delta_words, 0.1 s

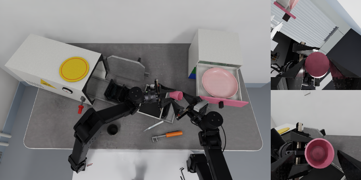R 197 705 291, -61 6 79, 77 28 58, 73. L 184 715 310, 98 -21 2, -17 -76 62, 39. Camera 982, 0 91 42, 100 0 0

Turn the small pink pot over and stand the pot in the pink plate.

R right 1 up 3 away 2 tipaway 1 close 6 L right 0 close 7
